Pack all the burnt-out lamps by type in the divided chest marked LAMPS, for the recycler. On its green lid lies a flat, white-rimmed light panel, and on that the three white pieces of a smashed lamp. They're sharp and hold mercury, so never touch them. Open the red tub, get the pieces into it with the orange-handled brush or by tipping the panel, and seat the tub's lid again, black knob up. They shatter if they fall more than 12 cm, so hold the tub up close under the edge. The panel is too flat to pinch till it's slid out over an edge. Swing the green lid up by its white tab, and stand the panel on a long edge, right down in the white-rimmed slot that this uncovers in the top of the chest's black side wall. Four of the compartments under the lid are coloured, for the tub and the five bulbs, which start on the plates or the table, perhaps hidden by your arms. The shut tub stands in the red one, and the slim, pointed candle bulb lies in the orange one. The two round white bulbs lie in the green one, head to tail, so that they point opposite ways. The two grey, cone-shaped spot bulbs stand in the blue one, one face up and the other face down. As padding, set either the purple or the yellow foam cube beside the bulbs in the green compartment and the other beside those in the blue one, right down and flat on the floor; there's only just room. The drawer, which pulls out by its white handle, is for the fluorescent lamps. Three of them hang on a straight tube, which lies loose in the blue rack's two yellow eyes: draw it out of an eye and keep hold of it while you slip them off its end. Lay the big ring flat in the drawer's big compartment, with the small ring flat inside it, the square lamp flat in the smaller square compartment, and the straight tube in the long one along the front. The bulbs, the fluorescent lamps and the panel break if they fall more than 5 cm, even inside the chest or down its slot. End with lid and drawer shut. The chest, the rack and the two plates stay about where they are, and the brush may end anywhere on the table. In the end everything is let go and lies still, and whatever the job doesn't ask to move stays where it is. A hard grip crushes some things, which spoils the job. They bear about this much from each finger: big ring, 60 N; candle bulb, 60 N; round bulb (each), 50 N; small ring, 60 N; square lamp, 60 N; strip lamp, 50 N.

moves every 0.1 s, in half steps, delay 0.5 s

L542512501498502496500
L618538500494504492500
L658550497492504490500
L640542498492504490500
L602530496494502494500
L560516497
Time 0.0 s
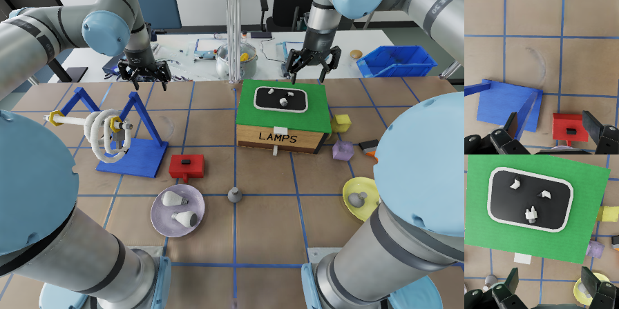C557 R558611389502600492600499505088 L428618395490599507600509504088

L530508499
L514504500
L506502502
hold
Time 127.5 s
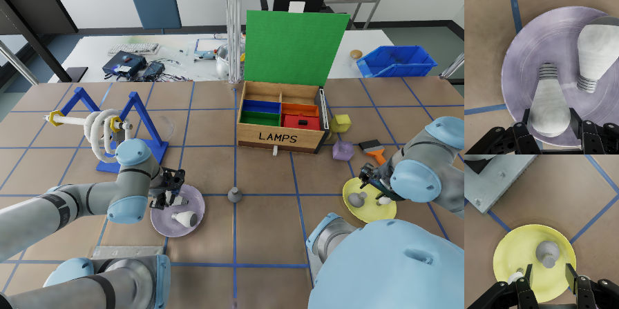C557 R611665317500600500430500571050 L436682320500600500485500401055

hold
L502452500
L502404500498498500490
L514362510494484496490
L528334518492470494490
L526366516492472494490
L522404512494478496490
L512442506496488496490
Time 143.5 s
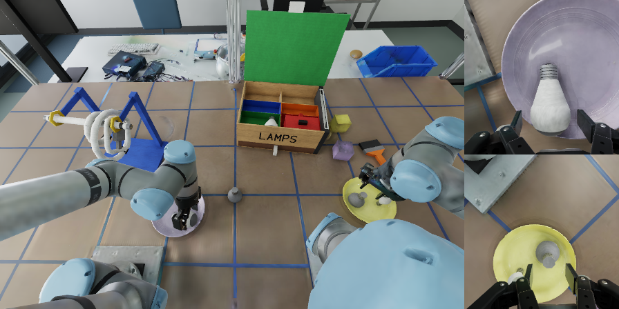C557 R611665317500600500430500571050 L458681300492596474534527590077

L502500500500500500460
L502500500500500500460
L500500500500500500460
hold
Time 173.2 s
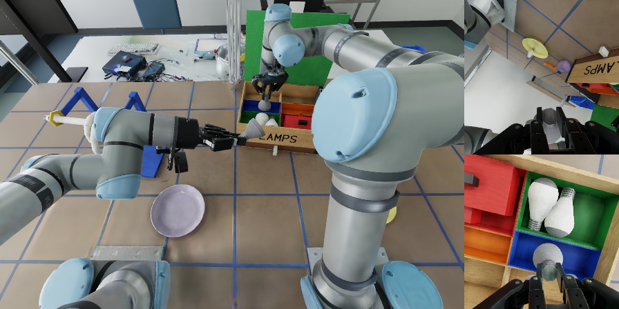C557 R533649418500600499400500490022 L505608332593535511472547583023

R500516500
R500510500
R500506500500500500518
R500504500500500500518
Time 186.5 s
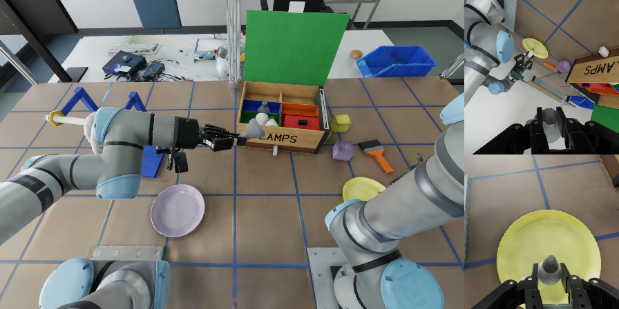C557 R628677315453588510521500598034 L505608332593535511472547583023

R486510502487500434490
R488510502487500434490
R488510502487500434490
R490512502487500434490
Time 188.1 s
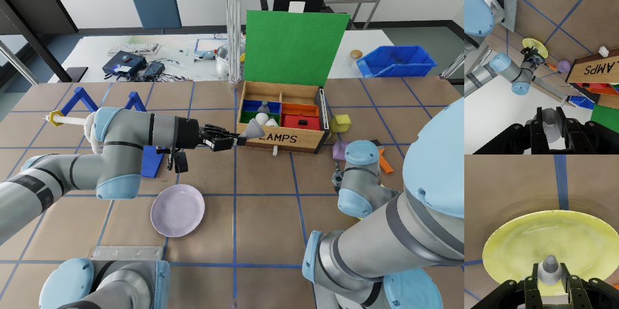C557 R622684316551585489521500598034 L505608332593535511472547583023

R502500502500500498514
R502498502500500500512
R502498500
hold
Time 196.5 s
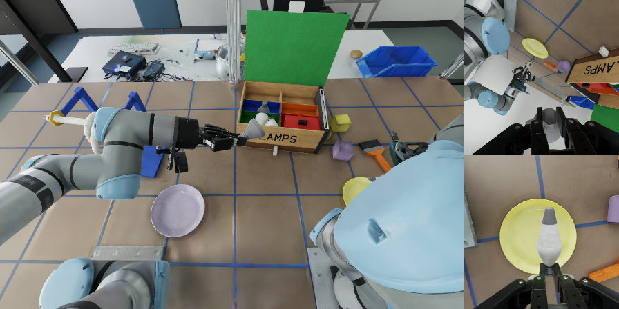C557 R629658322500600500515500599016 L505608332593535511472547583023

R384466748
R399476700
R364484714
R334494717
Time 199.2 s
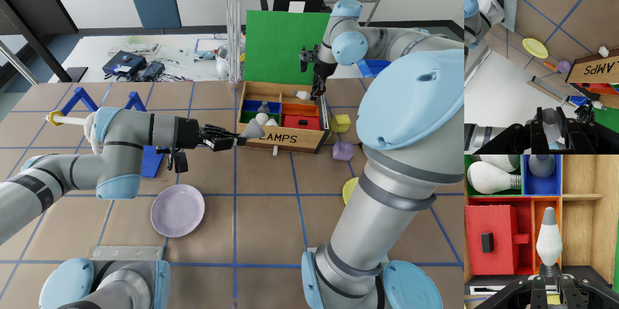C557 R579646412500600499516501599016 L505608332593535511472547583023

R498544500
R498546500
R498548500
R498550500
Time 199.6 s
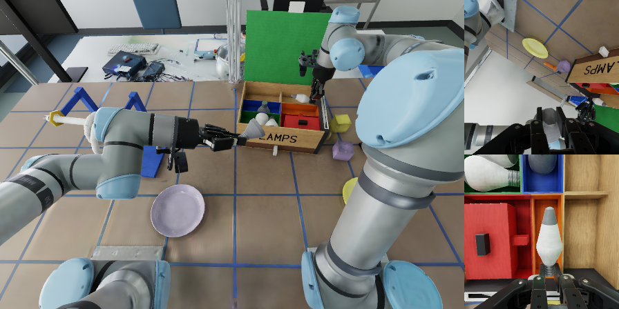C557 R580650411500600500516500599016 L505608332593535511472547583023

R498550500
R498550500
R498546500
R498540500
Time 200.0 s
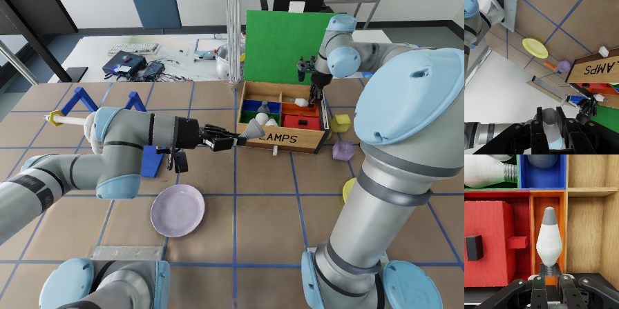C557 R580655411500600500516500599016 L505608332593535511472547583023

R498534500
R498526500
R498522500
R498516500
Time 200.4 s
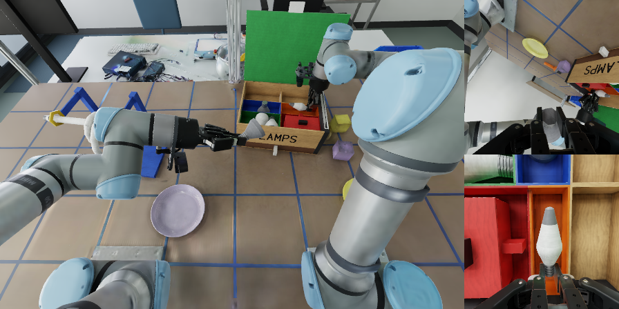C557 R580661411500600500516500599016 L505608332593535511472547583023

R498510500
R498506500500500500514
R498504500500500500505
R498502500500500500505
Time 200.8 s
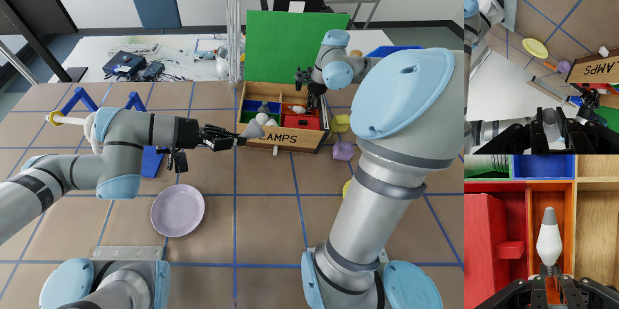C557 R580665411500600500516500599016 L505608332593535511472547583023

R498500500500500500505
hold
hold
hold
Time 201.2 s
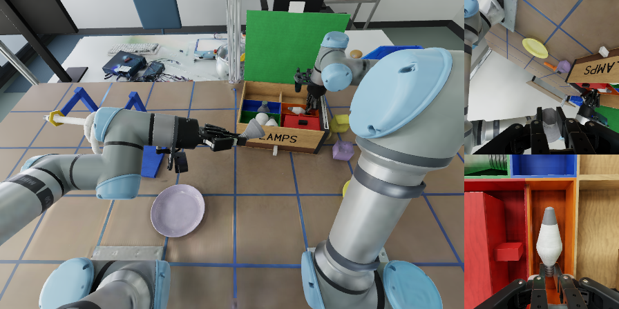C557 R580667411500600500516500599016 L505608332593535511472547583023

hold
hold
hold
hold
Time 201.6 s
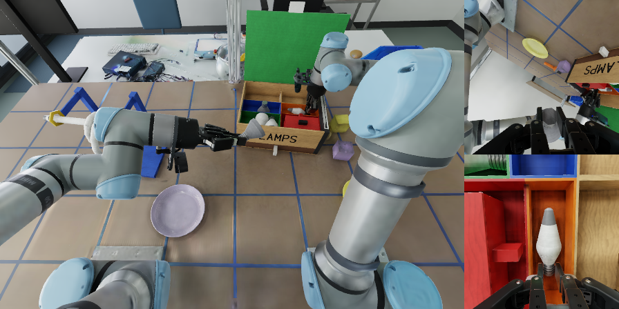C557 R579667411500600500516500599020 L505608332593535511472547583023

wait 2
R502466500
R502430502
R502398502
R500376502
R496384494490504512540
R490398488480508524540
R492428488482508522540
R494454490486508518540
R496474494492504510540
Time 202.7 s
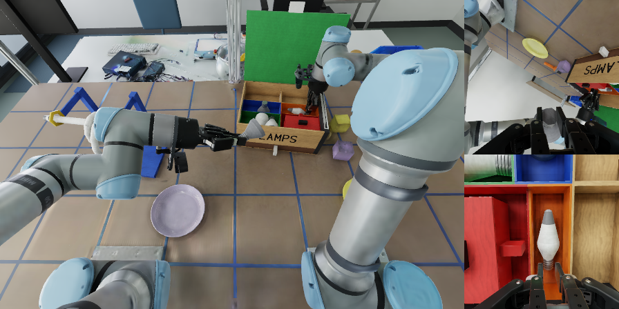C557 R579661411500600499516501599020 L505608332593535511472547583023

R498490498494502506530
R500496500498502502517
R500500500498502502517
R502502500500500500506
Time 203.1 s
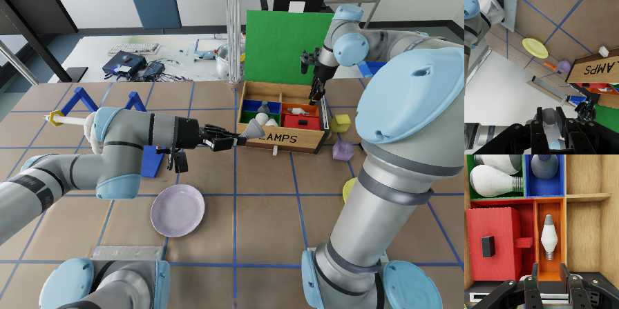C557 R579649411494600495517506598034 L505608332593535511472547583023

hold
hold
hold
hold
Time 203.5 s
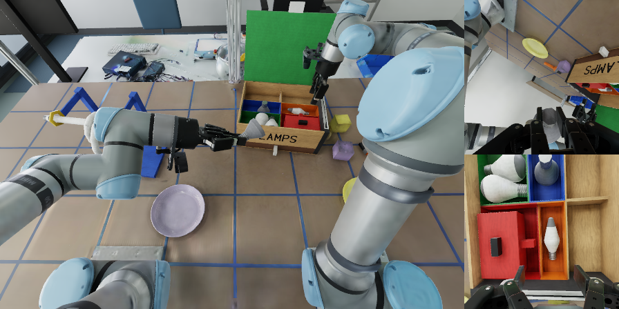C557 R578646410490599492519510598075 L505608332593535511472547583023

R494500490498500502500
R475496468492500510500
R451488435482500520500
R418474395473500532500
R389458356461500543500
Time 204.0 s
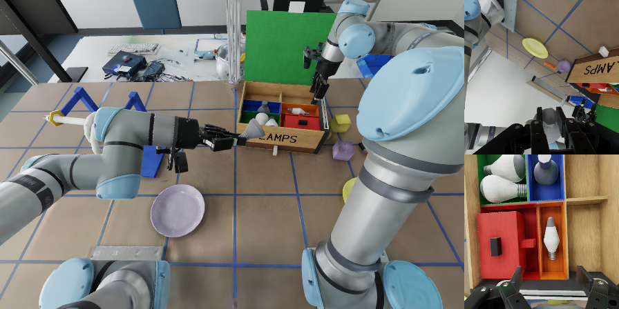C557 R578646410490599492519510598078 L505608332593535511472547583023

R361438320453504555500
R340414295445508563500
R371424334457508551500
R365404326453512555500
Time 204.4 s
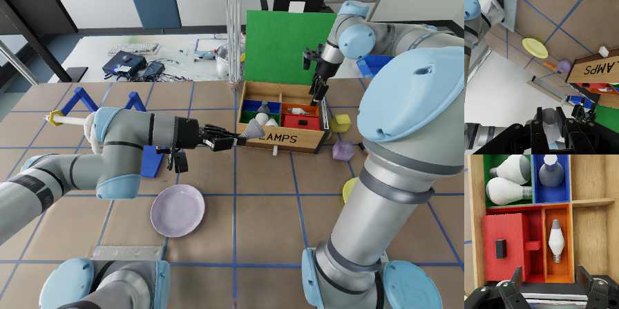C557 R576646407486598488518514597078 L505608332593535511472547583023

R359386324449516557500
R349364317443522561500
R379386356455520549500
R382376362453524549500
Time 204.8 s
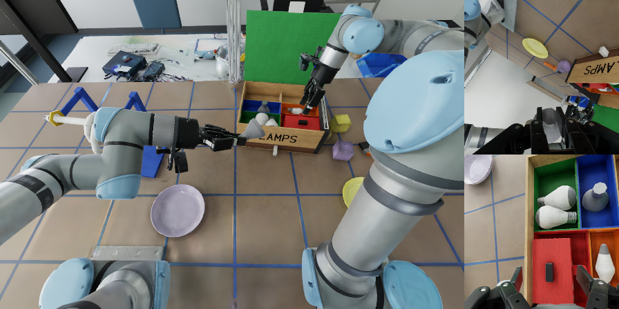C557 R563642390470592474515532594078 L505608332593535511472547583023

R386372374455526547500
R390366382453530545500
R398370396455530541500
R415386417461528535500
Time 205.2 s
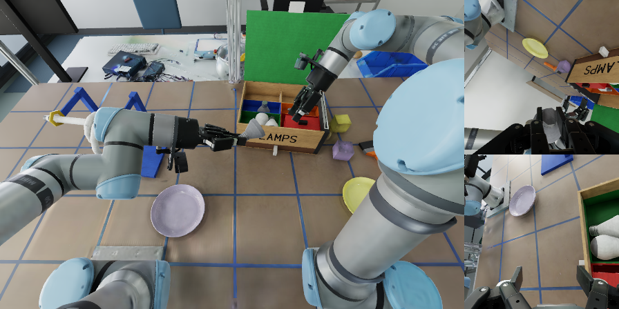C557 R546630369448575458509553584078 L505608332593535511472547583023

R437412441470522525500
R459442463480516516500
R476464478490510510500
R488480490494504504500
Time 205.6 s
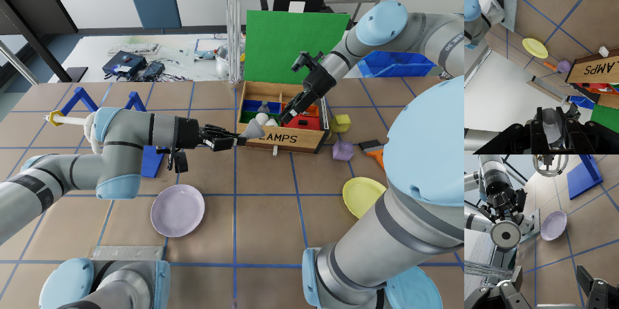C557 R530614350428550451503572569078 L505608332593535511472547583023

R494488496
R496492498
R498494500
R498496500
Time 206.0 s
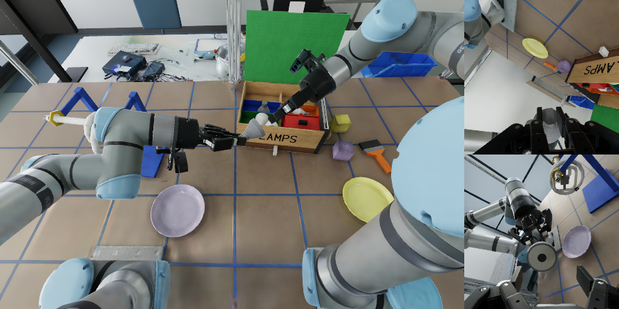C557 R522602342419535453501581559078 L505608332593535511472547583023

hold
hold
hold
hold
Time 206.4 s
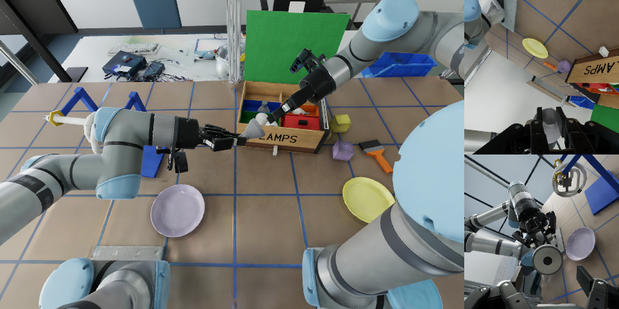C557 R521601341418533453500582557078 L505608332593535511472547583022

hold
R494504496
R488506492
R482508490
R480510486
R480510486
R480510488
R482510488
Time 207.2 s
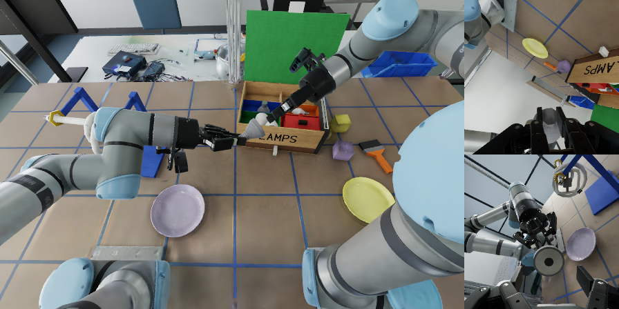C557 R521600341418533453500582557078 L505608332593535511472547583022

R482508490
R484508490
R486508492
R488506492
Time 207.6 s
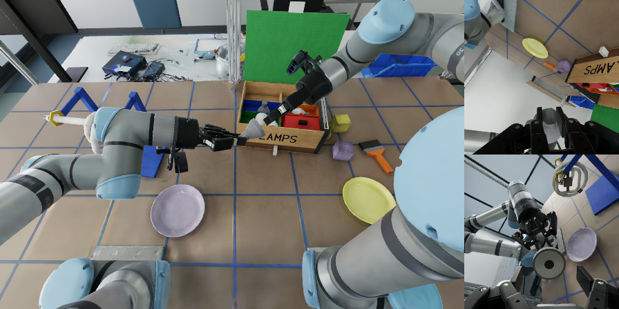C557 R519601340418533453500582557078 L505608332593535511472547583022

R488506492
R490506492
R490506494
R492504494
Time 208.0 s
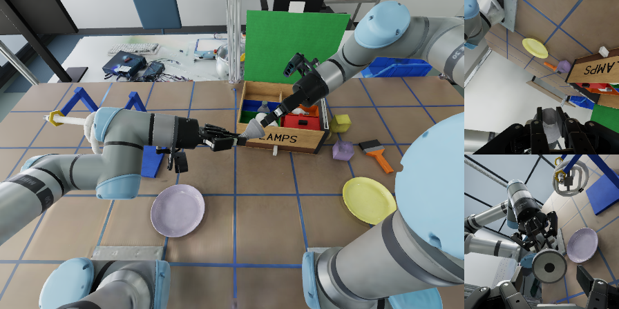C557 R516602339418533453500582557078 L505608332593535511472547583022

R494504496
R494504496
R494504496
R494504494
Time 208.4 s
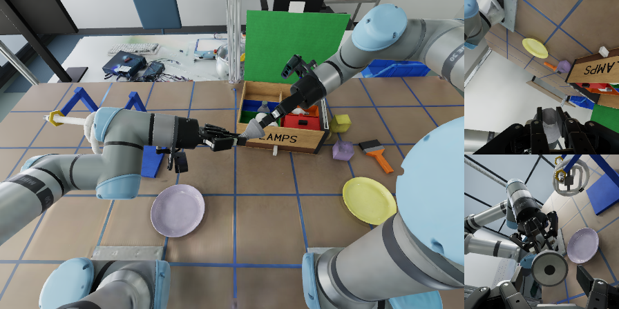C557 R515603338418533453500582557078 L505608332593535511472547583022

R492504494
R492504494
R494502496
R494502496
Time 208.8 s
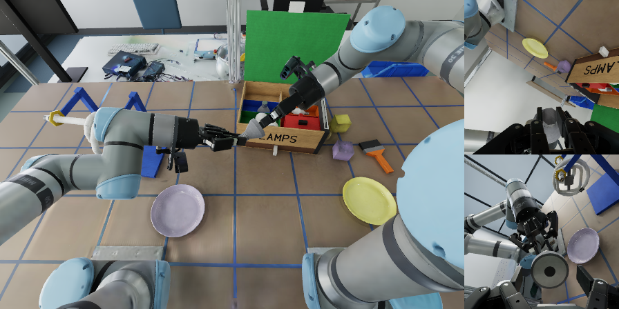C557 R514603337418533453500582557078 L505608332593535511472547583022

R494502496
R494504496
R496504496
R498504498
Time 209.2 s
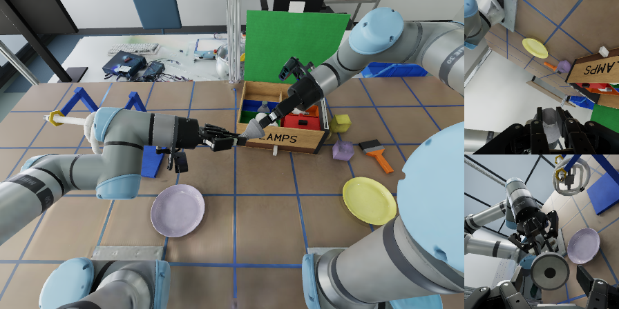C557 R513604337418533453500582557078 L505608332593535511472547583022

R498502498500500500460
R500502498500500500460
R500500498500500500460
hold
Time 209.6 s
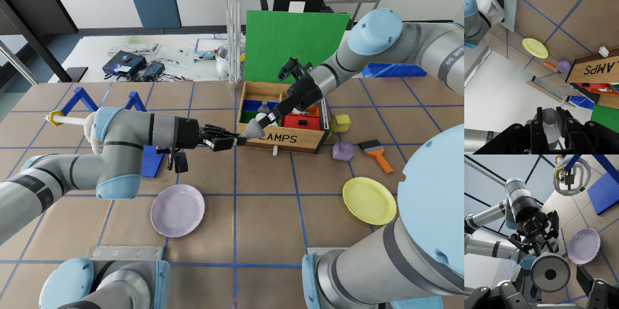C557 R513604337418533453500582557078 L505608332593535511472547583022

R500500500500500500460
R500500500500500500460
R500500500500500500460
R500500500500500500460
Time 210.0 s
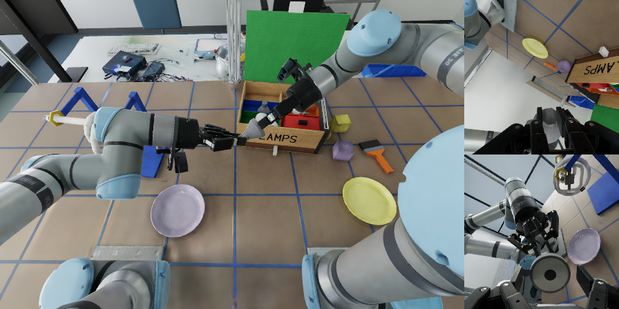C557 R512604336418533453500582557078 L505608332593535511472547583022

hold
hold
hold
hold
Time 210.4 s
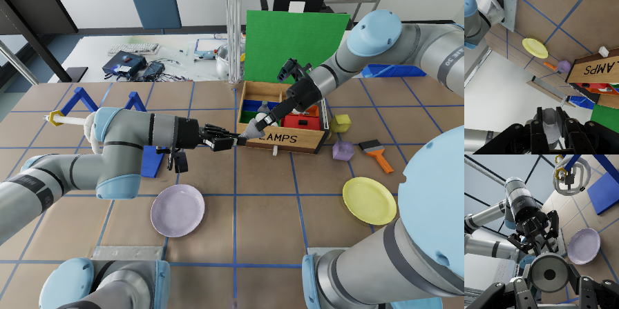C557 R512604336418533453500582557055 L505608332593535511472547583022

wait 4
L500500500500500500524
L500500500500500500524
L500500500500500500524
L500500500500500500524
L500500500500500500522
L500500500500500500507
hold
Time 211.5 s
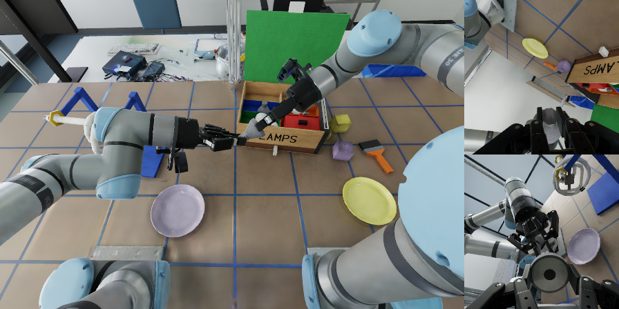C557 R512604336418533453500582557055 L505609332593535511472547583022

hold
hold
hold
hold
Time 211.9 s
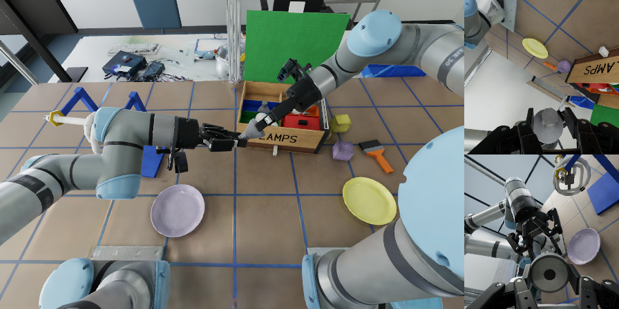C557 R512604336418533453500582557055 L505609332593535511472547583046

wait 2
L490494500
L478488500498498500500
L468482501
L462476501498496500500
L460476499498496500500
L458474499498494500500
L466478499
L470462511490486504500
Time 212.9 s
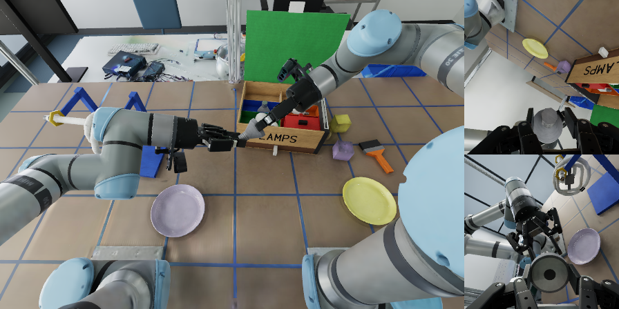C557 R512604336418533453500582557055 L504608332593535511472548583046

L476446520482476506500
L479432532476466508500
L479420538470460509500
L485434532478466506500
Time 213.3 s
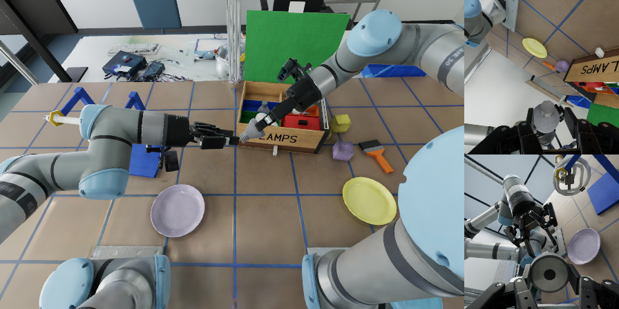C557 R512604336418533453500582557055 L500606332593535512471548582046

L490452522484476504500
L494472512492486502500
L498484506496494500500
L498492502
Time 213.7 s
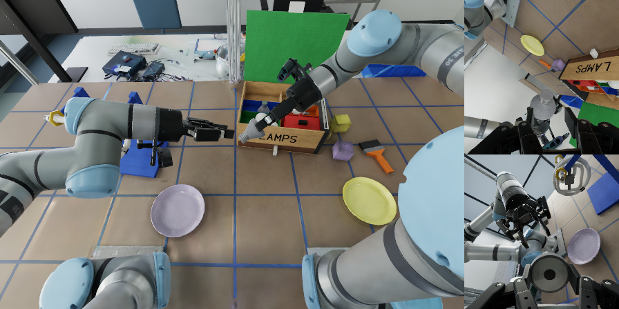C557 R512604336418533453500582557055 L496600334591538518463553576046

L500496502
hold
hold
hold
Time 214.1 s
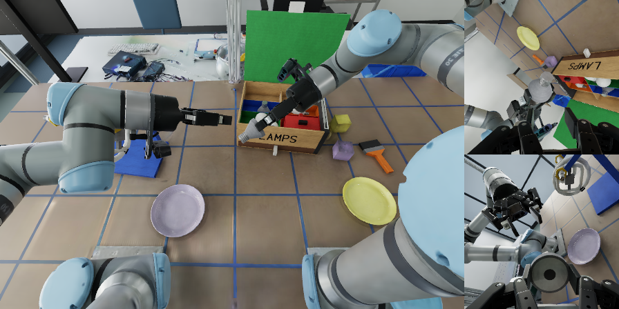C557 R512604336418533453500582557055 L495594337587542525453558567046

hold
L492502508498496502500
L473508532488488506500
L439516569476474512500
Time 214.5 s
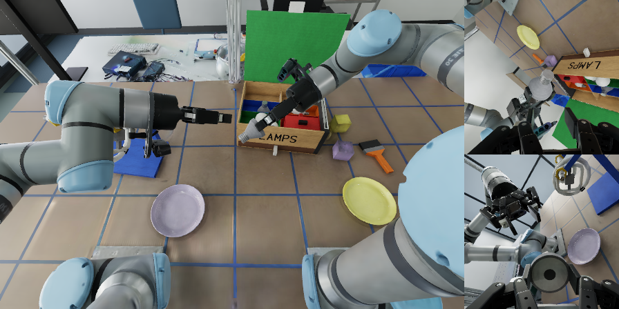C557 R512604336418533453500582557055 L495593337587542525453558566046

L396526610458456519500
L344534645442436523500
L291542668428418527500
L322536635440432523500
L280538636434420523500
L238540627426408525500
L282532598440424521500
